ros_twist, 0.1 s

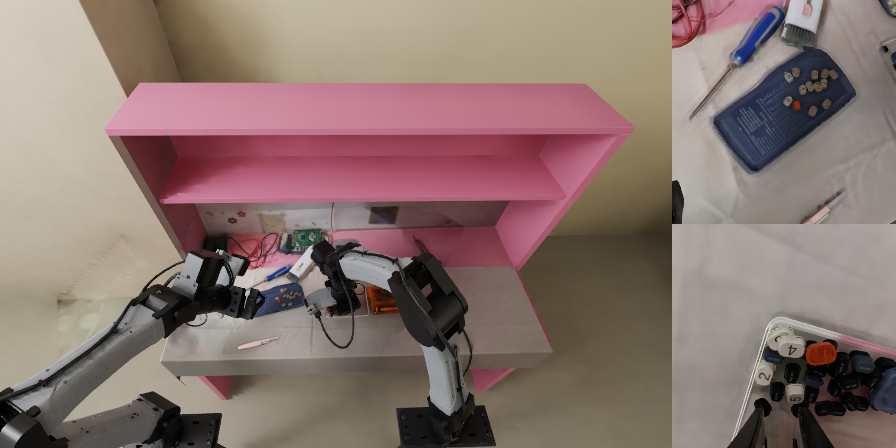R 292 -85 23, 0 0 -100, 94 35 0, 17. L 269 161 152, 50 -35 -79, -38 -91 16, 98. Camera -127 -44 873, 65 -3 -76, -3 -100 2

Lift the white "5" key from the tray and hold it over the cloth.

right_twist: {linear: {x: 0.002, y: -0.004, z: 0.005}, angular: {x: 0.03, y: 0.04, z: 0.02}}
right_gripper: {position: 0.015}
left_twist: {linear: {x: 0.000, y: 0.000, z: 0.000}, angular: {x: 0.00, y: 0.00, z: 0.00}}
left_gripper: {position: 0.098}
